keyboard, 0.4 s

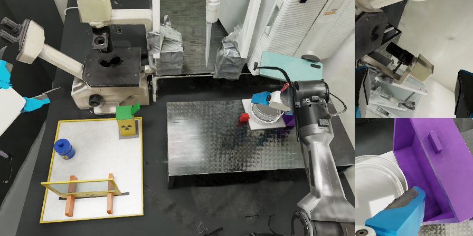R 342 655 450, 19 84 51, 94 -1 -34, 96. L -315 475 416, 23 16 96, -48 -84 26, 125. Camera 856, 5 86 51, 100 -6 0

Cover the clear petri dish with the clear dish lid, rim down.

R> d2 f1 s1 x3
